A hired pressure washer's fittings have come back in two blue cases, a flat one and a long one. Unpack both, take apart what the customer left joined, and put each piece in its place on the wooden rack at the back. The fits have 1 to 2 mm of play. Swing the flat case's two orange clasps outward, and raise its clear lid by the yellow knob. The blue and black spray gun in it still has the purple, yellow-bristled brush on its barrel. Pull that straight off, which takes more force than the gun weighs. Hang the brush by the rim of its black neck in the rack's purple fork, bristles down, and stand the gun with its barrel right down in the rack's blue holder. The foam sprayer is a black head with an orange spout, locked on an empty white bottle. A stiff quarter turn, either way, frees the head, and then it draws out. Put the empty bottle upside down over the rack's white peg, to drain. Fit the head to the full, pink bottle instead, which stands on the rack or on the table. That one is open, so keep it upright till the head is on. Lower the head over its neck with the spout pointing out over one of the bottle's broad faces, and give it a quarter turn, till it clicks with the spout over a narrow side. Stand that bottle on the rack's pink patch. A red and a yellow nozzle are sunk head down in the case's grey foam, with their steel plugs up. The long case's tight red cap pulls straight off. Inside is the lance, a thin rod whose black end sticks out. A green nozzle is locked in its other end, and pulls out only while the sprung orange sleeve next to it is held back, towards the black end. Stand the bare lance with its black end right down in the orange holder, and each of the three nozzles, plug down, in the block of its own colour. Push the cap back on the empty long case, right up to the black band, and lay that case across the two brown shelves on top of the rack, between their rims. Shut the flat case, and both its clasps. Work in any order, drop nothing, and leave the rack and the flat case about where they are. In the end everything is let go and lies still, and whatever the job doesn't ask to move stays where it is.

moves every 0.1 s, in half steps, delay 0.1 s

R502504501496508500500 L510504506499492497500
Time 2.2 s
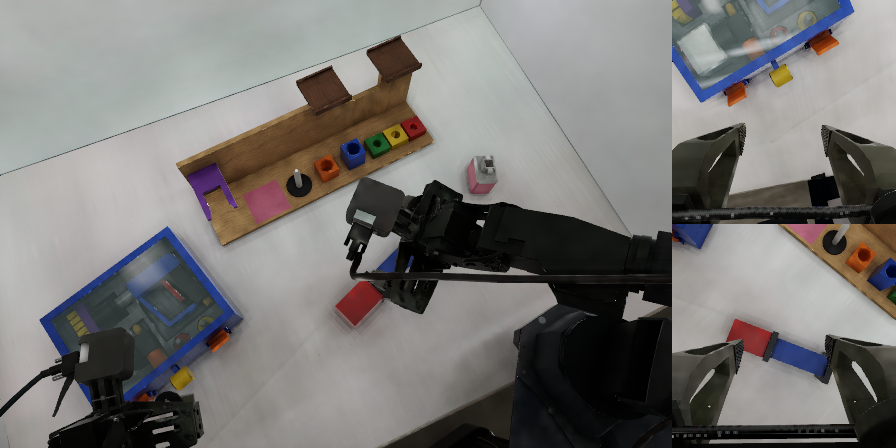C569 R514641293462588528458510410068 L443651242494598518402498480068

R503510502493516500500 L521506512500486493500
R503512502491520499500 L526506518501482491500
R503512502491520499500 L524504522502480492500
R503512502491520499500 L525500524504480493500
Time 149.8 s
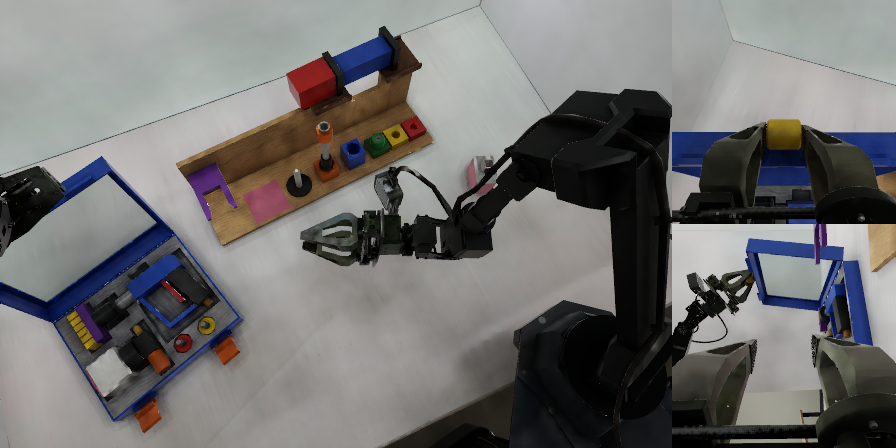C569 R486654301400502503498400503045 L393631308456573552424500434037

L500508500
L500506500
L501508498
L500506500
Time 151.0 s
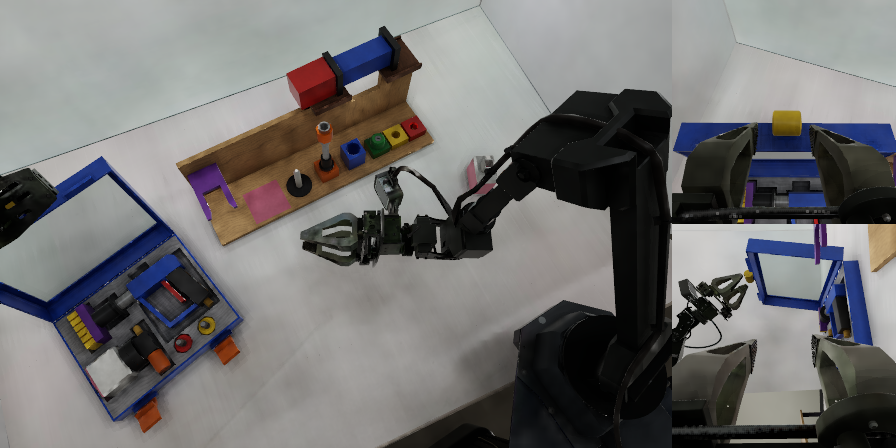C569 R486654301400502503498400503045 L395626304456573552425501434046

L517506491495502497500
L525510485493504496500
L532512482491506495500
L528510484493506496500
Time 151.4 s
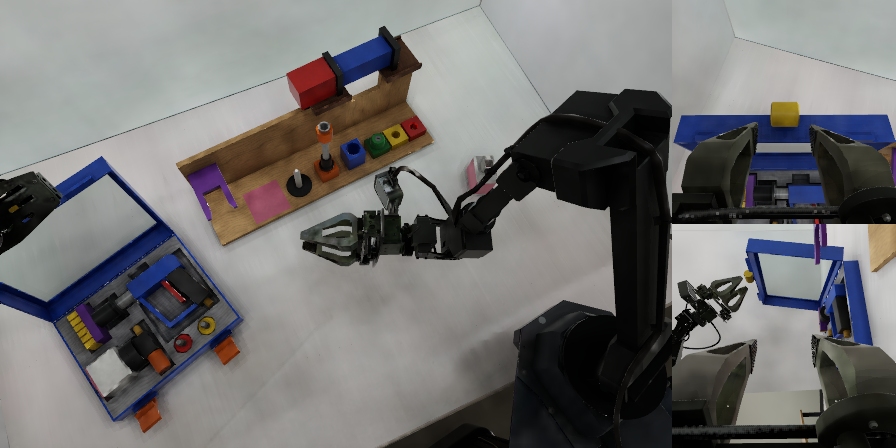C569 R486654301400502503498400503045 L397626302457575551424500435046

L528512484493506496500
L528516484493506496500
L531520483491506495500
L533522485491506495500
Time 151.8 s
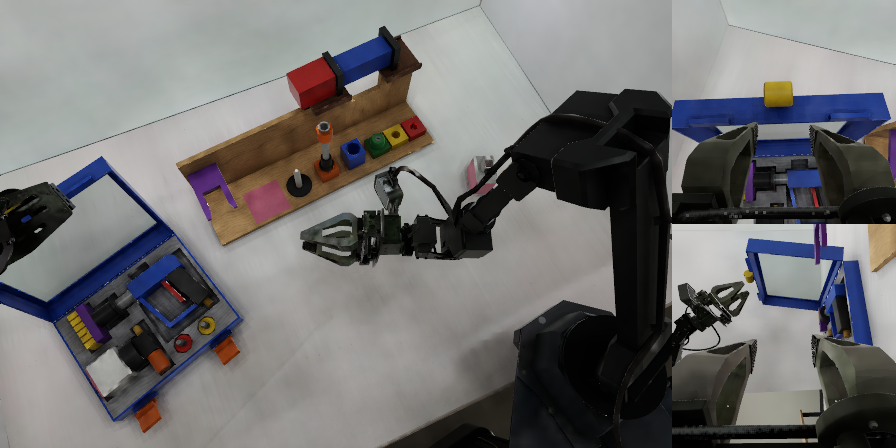C569 R486654301400502503498400503045 L401628300461578549422500438046

L532522482490506497500
L528520484492506498500
L528520484493506496500
L528524484491506495500
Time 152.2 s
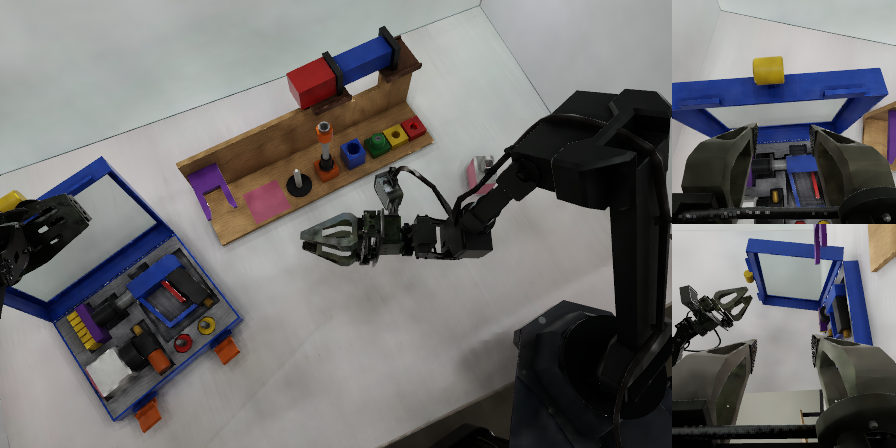C569 R486654301400502503498400503045 L405631297464581547420498440046

L528526484491504495500
L530526485491504495500
L531526483491506495500
L531526483491506495500
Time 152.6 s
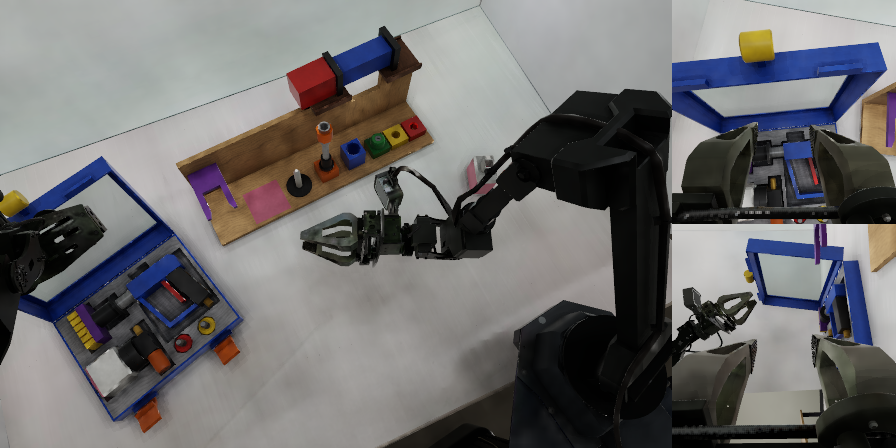C569 R486654301400502503498400503045 L409634294467583544418498443046

L527524486490506497500
L527524486490506497500
L526528483491506495500
L529530482490506494500
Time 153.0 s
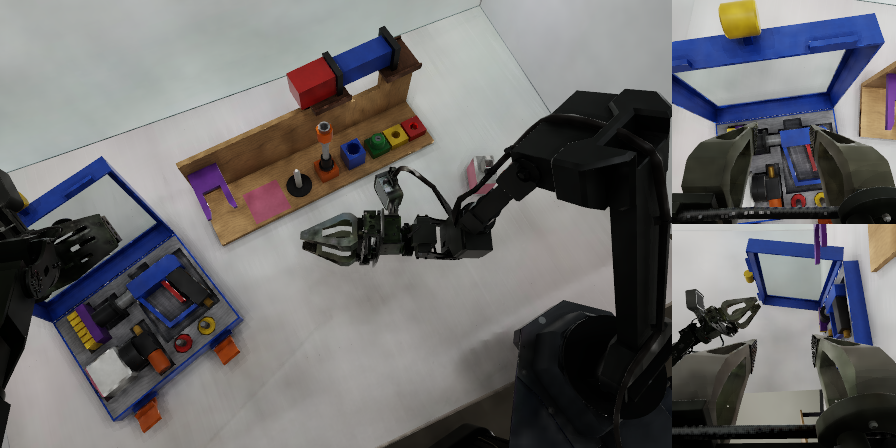C569 R486654301400502503498400503045 L414638292470586541416497446046

L528528484490506494500
L530528485490506497500
L530530485490506497500
L525528485491504495500
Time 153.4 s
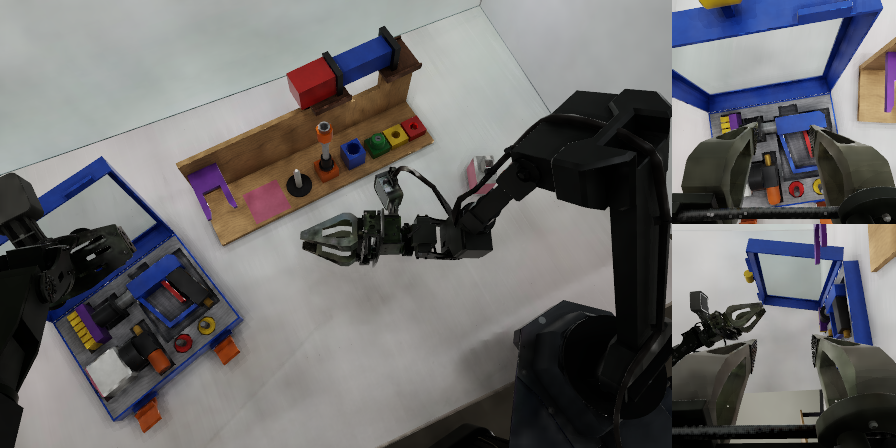C569 R486654301400502503498400503045 L417641290473588538415497448046

L525528485491506495500
L526530483490506494500
L529532482489506496500
L529534482487506495500
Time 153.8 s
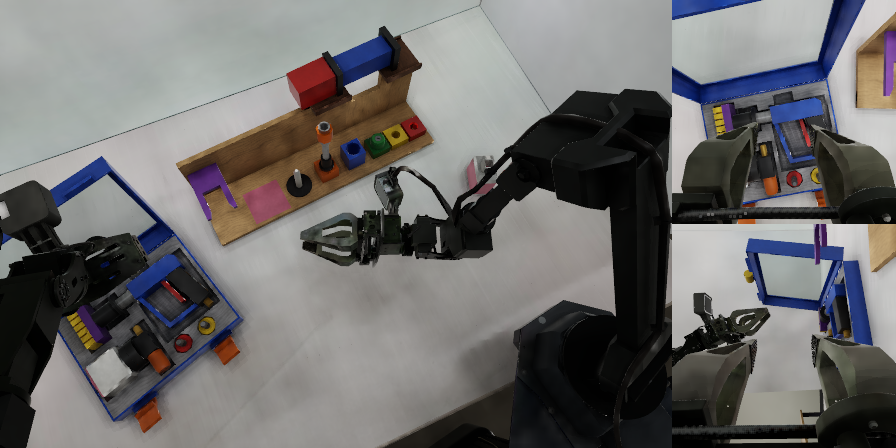C569 R486654301400502503498400503045 L421644288476590536413496451046

L529536482487506495500
L527538481487506495500
L525538482489504496500
L525540482487506495483
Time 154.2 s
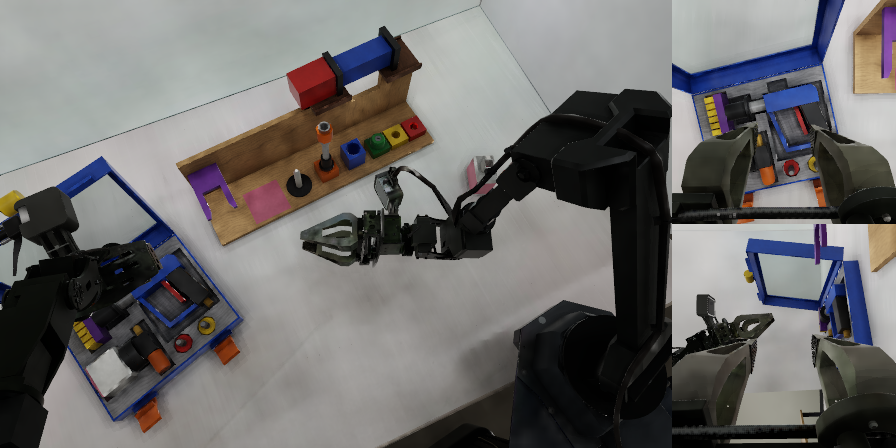C569 R486654301400502503498400503045 L424647286479592532411496454046

L526540483488506493483
L527544481485506494490
L528544480487506495500
L529544478485506494500
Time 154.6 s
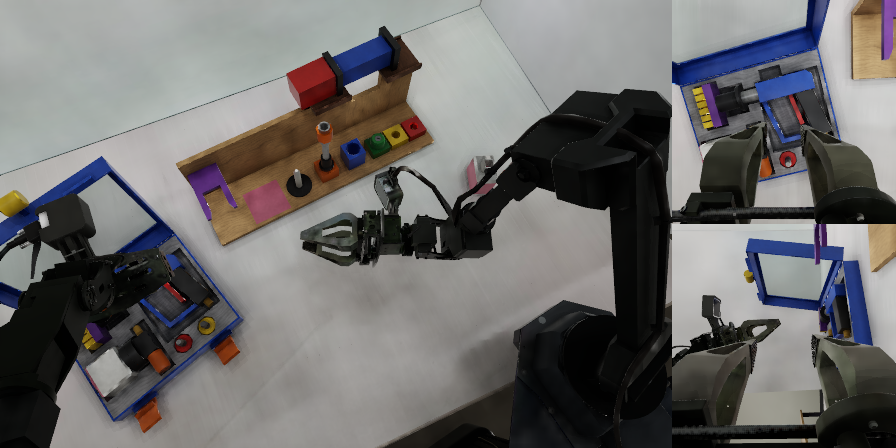C569 R486654301400502503498400503045 L428651284482594528410496457029

L530542481485506494500
L525538482487506495500
L525540482487506495500
L526542480487506495500
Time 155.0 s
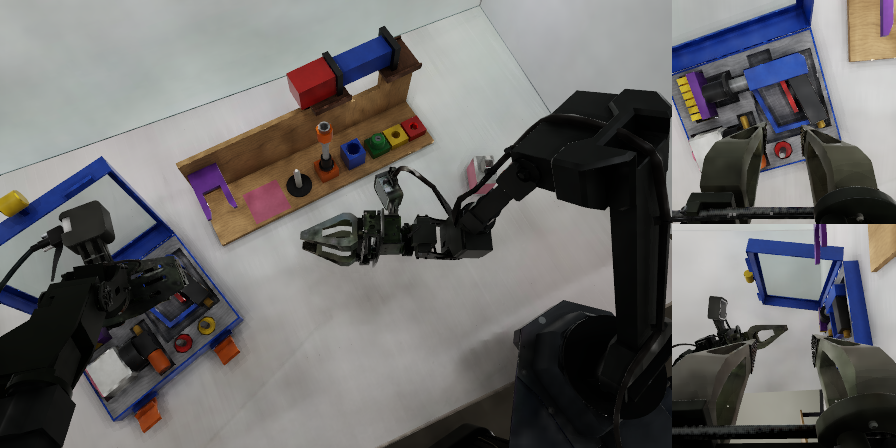C569 R486654301400502503498400503045 L431655282485596524408496460029

L528544480485506494500
L527544479485506494500
L528542480485506494500
L528544477485506494500
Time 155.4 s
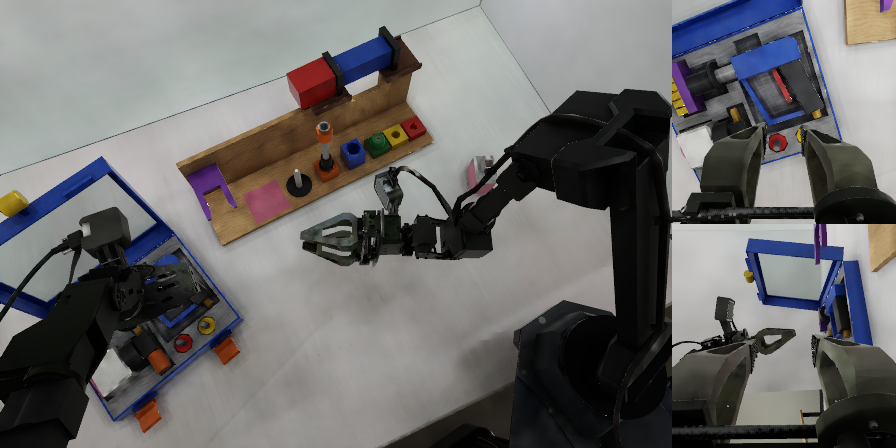C569 R486654301400502503498400503045 L435659280489597520407496464029

L524538479487504495500
L521536480487504495500
L521538480487504495500
L521538480487504495500
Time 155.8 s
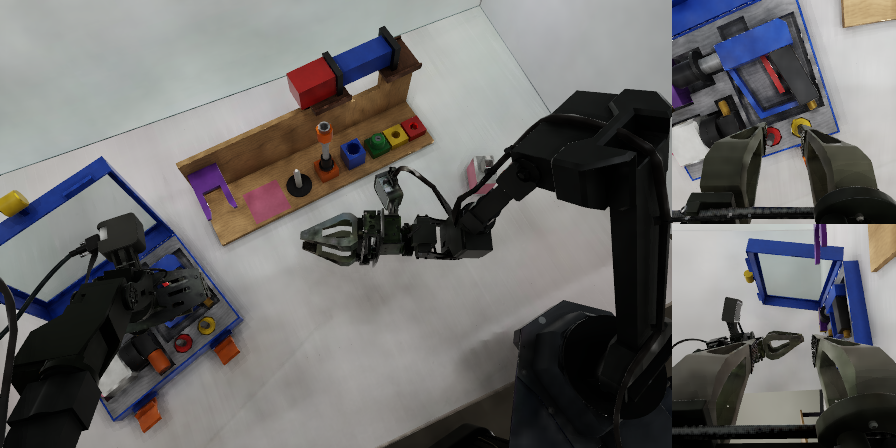C569 R486654301400502503498400503045 L438663278491598515406497466029

L521536480487504495500
L520534482487506495500
L517530482489504496500
L516530484489504496500
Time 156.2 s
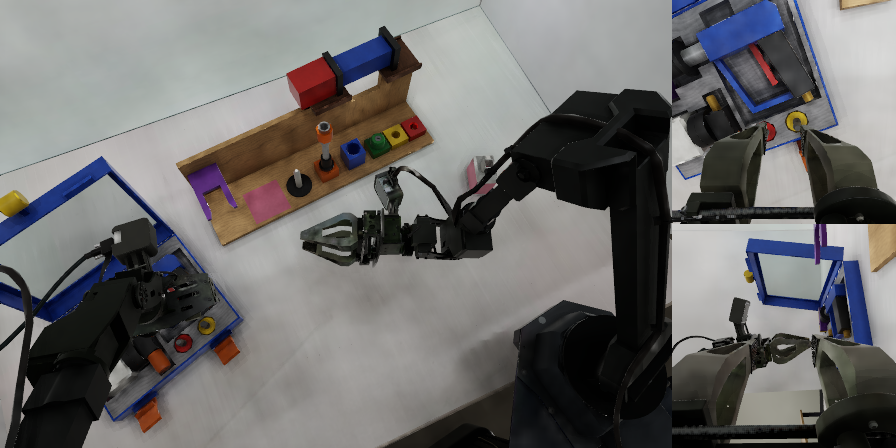C569 R486654301400502503498400503045 L440667276494599510405498469029

L515528483489502496500
L513524487490502497500
L512520491492502498500
L512520491493502496500
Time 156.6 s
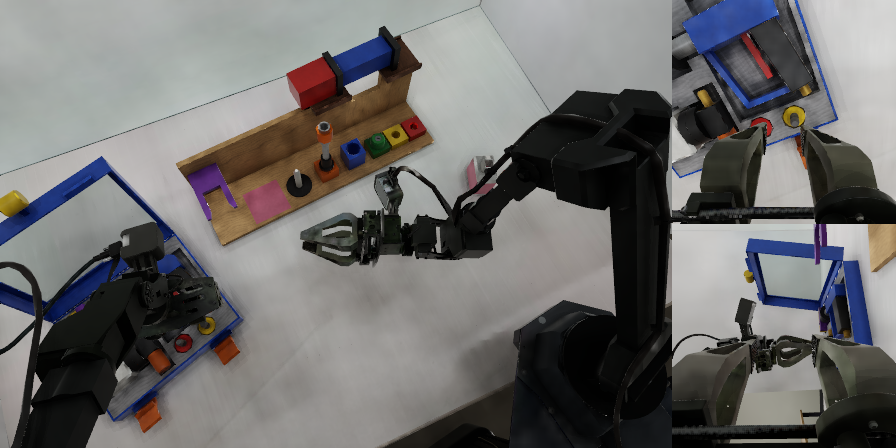C569 R486654301400502503498400503045 L442669275495600507405498470029

L512520491493504496500
L510520492493502496500
L510522492492502498500
L510522494492502498500
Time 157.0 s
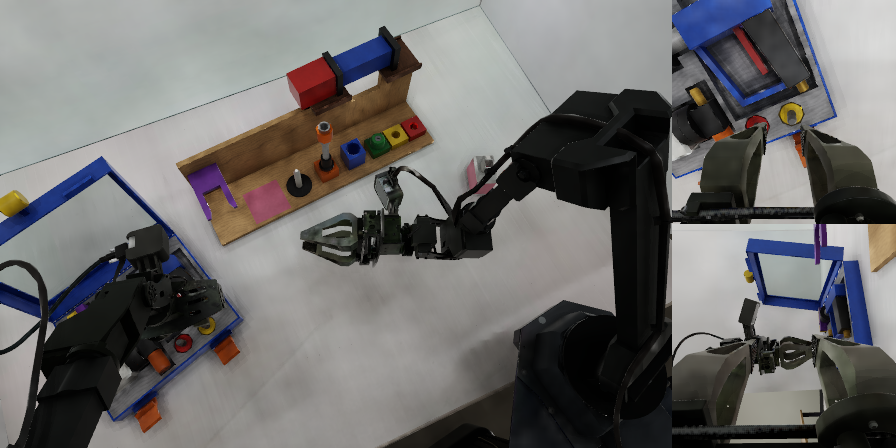C569 R486654301400502503498400503045 L443670274497600505404499471029

L512520496493502496500
L509518496495502497500
L509516496495502497500
L509516496495502497500
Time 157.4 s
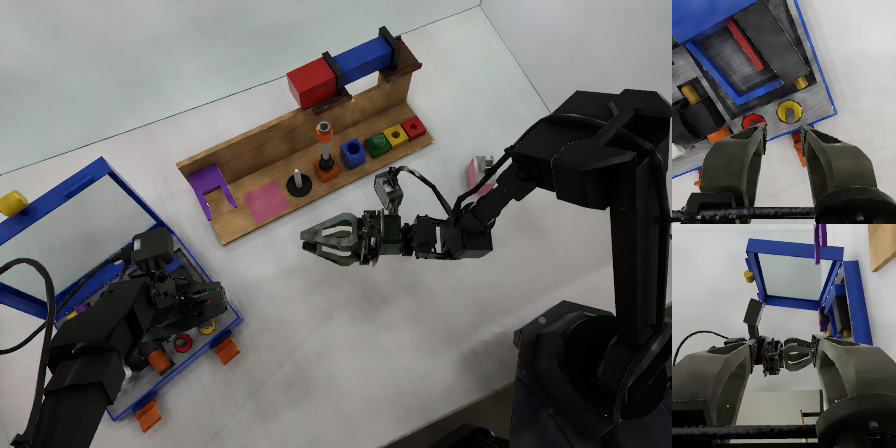C569 R486654301400502503498400503045 L444672273498600503404499472029

L509518496493502496500
L508514498
L507510500
L505510499
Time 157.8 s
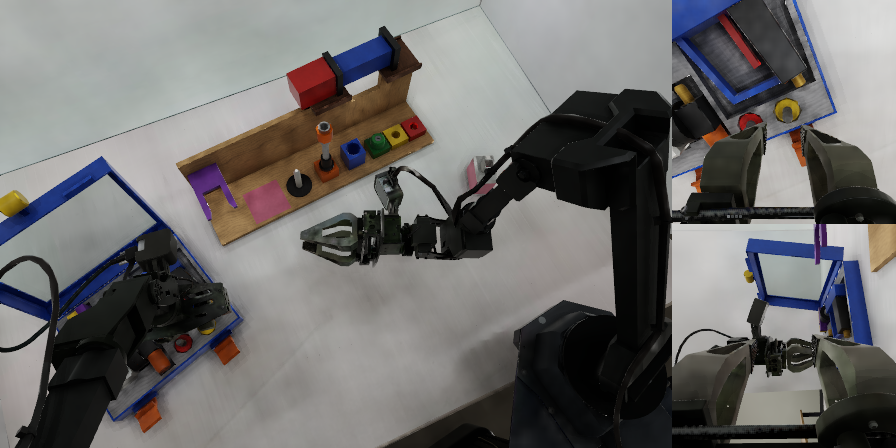C569 R486654301400502503498400503045 L444674273500600501404500473029

L503508499
L504508500
L504508500
L505506499
hold
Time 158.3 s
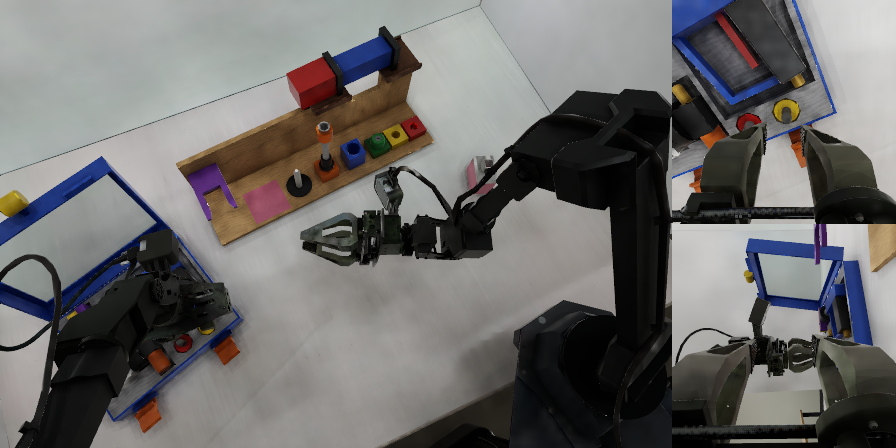C569 R486654301400502503498400503045 L445674273500600500404500473029

hold
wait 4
L499512502
L501524503
L500520504
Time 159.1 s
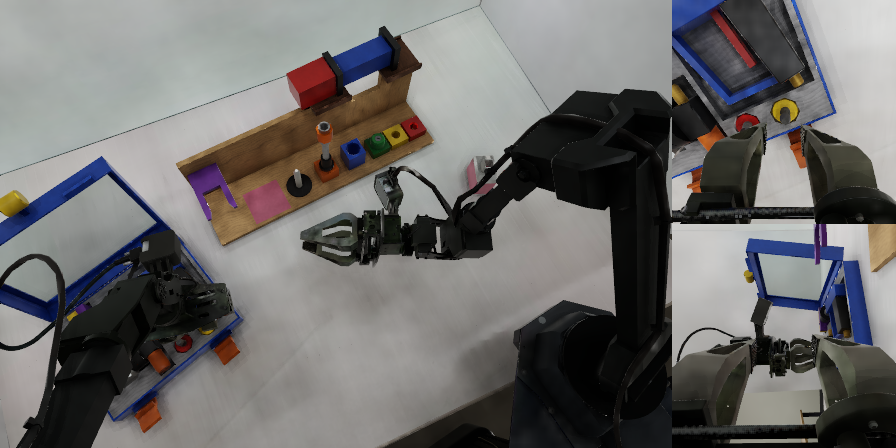C569 R486654301400502503498400503045 L445676273500600499404500473029

L500522504
L500526504
L500524504
L501518503
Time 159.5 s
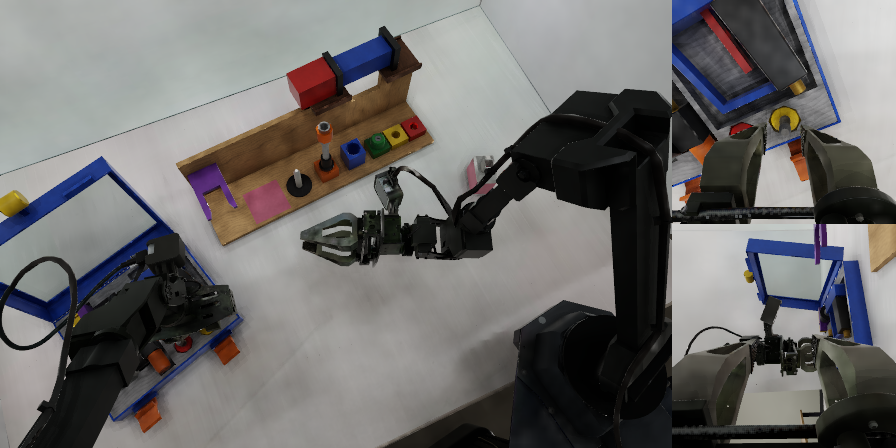C569 R486654301400502503498400503045 L445680273500600499404500473029

L500514500
L500508500
hold
hold
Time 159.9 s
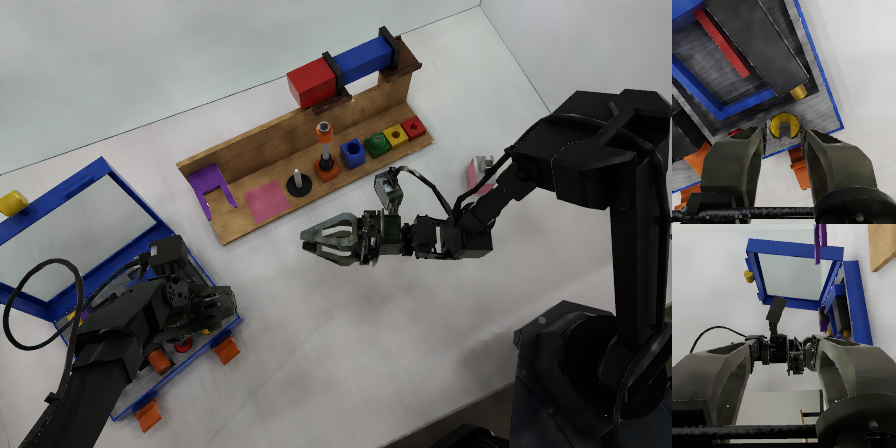C569 R486654301400502503498400503045 L445682274500600500404500473029

hold
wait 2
L500500500500500500471
L500500500500500500471
L501500498500500500485
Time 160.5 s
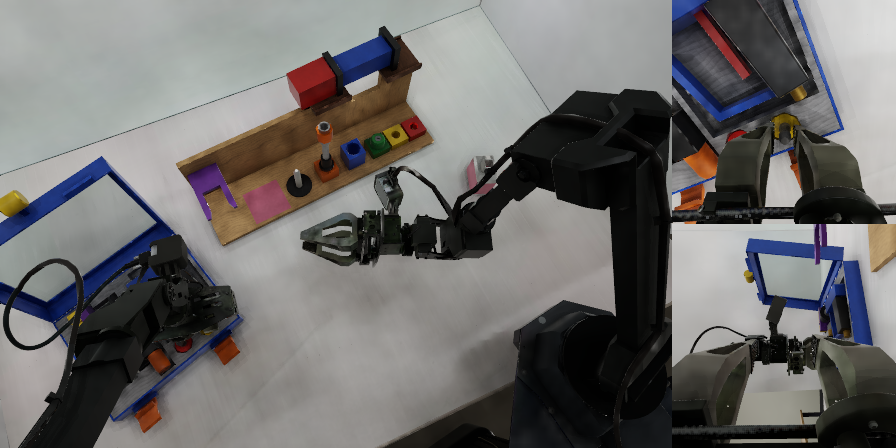C569 R486654301400502503498400503045 L445682274500600500404500473013

L499500497500500500491
L499500497500500500491
L501500498499500502491
L501494498
L500490500
L499484502
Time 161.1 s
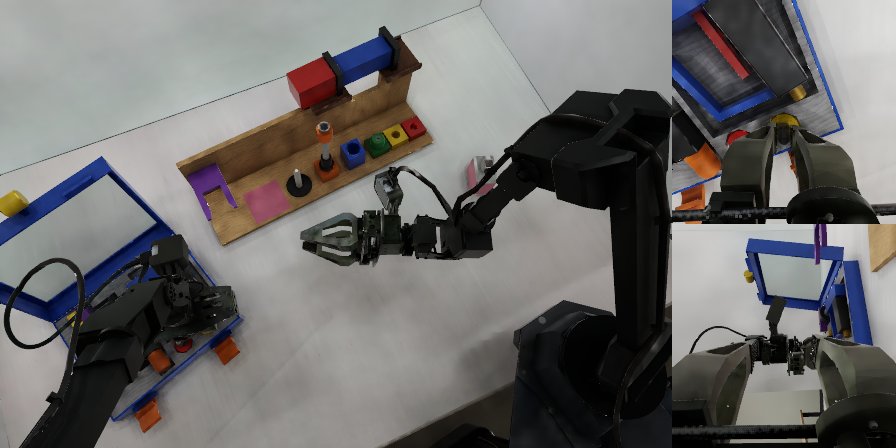C569 R486654301400502503498400503045 L445682274500600500404500474011

L501482503
L499470506
L499462506
L499458509
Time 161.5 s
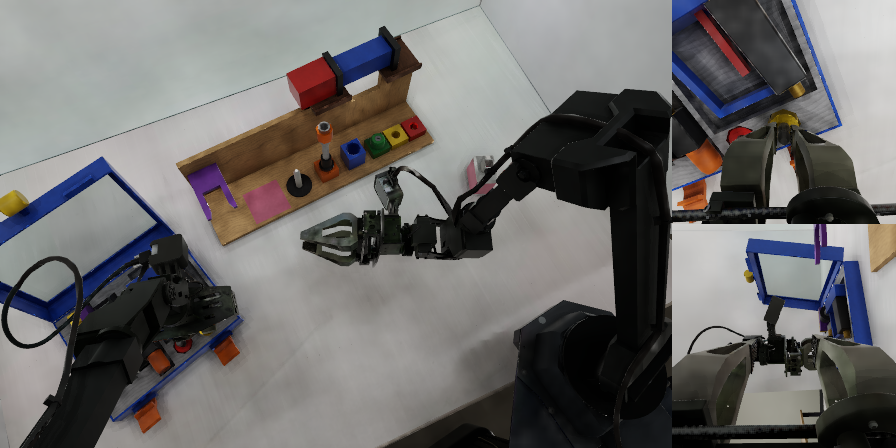C569 R486654301400502503498400503045 L445681273500600499403500474011

L499458509
L499458509
L498456511
L497466512
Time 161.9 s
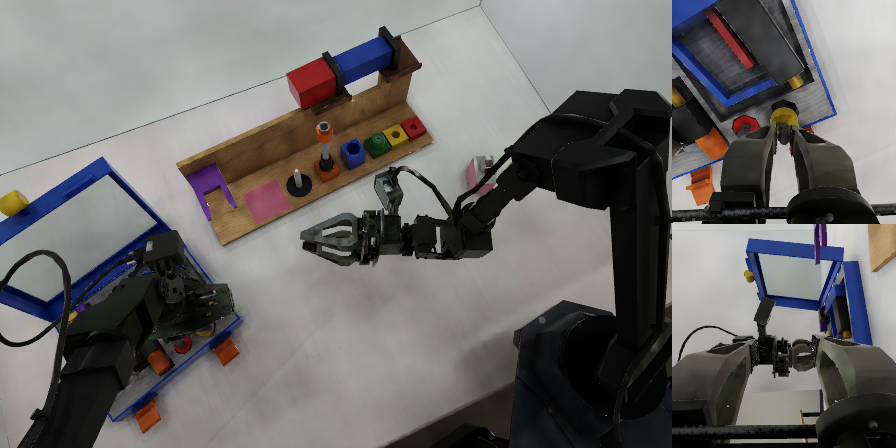C569 R486654301400502503498400503045 L445676273500600498403499474011

L497476512
L501476514516506508491
L503470518528514515491
L509470517536522517491
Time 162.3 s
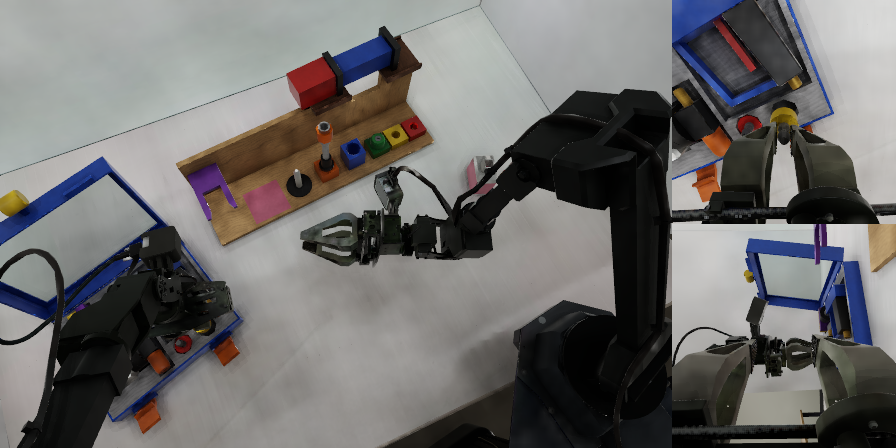C569 R486654301400502503498400503045 L445673274498600503403498476011

L513476513536524517491
L513476513537524515491
L515476514536524514491
L517478515537526513491
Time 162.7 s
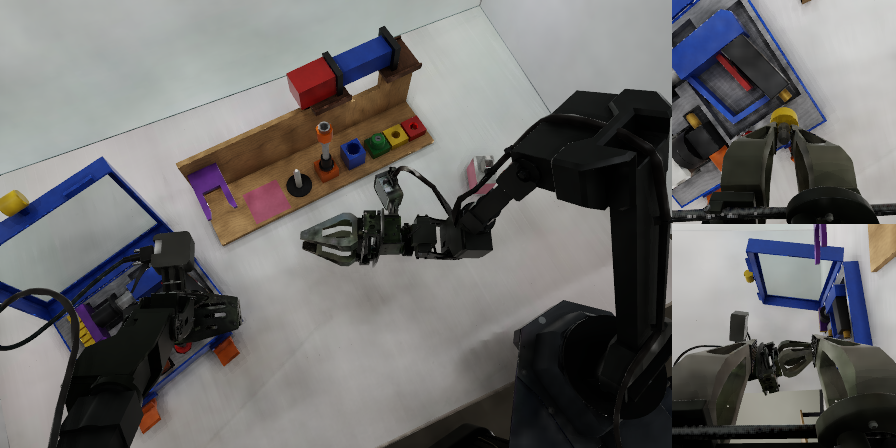C569 R486654301400502503498400503045 L447669276490596525401492490011

L521478515536526510491
L525478517538526506491
L525478517536526505491
L527482516536526503491
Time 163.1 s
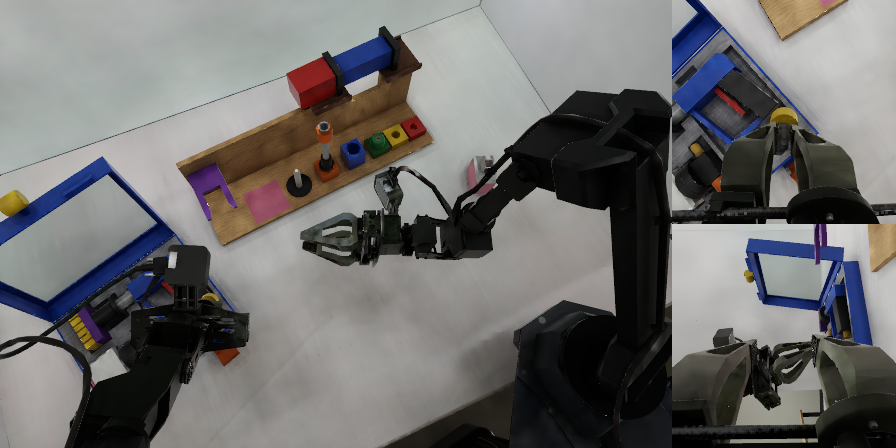C569 R486654301400502503498400503045 L450666279491588547401487504011

L529482517534526502491
L522488513523520500491
L521488512523518497491
L523488512525520494491
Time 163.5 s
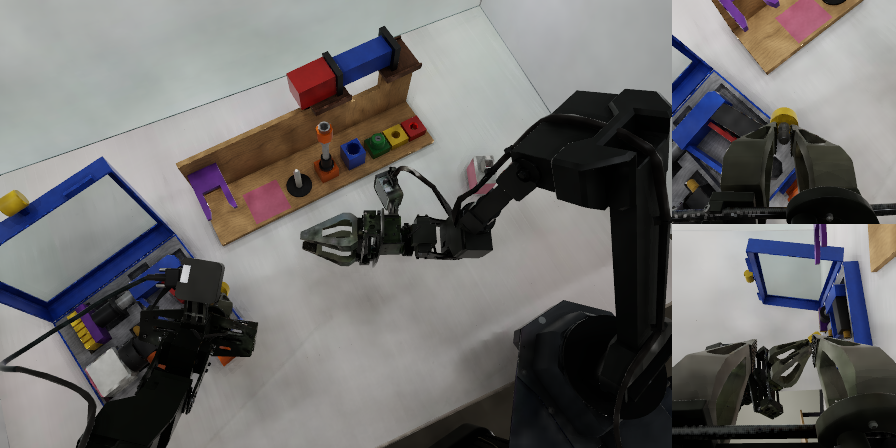C569 R486654301400502503498400503045 L455664282498578563403484516011

L519490511522516494491
L517494510520516493491
L520498510521516492491
L517498510520516491491
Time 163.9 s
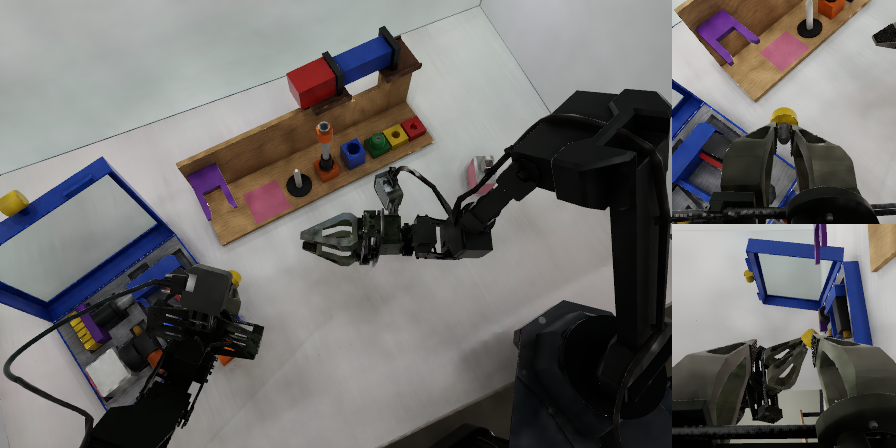C569 R486654301400502503498400503045 L459661285509567574404485525011

L517498510519516488491
L520498510520516486491
L518498509517514487491
L520498510518516485491
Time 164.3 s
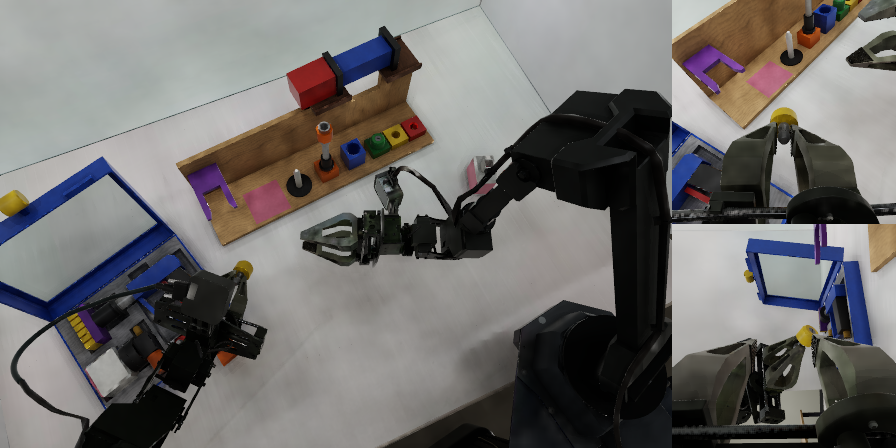C569 R486654301400502503498400503045 L464659288521556580407486534011

L521496512519516483491
L516496512517514482491
L516492516517514482491
L512490519517514482491
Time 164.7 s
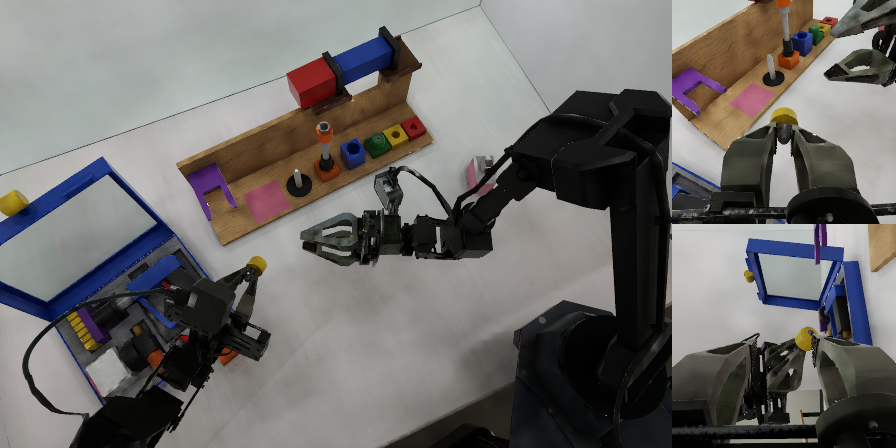C569 R486654301400502503498400503045 L468659289535545582410490543011

L512488519517514482491
L506492513513508487491
L504492512512508488491
L506492513513508487491
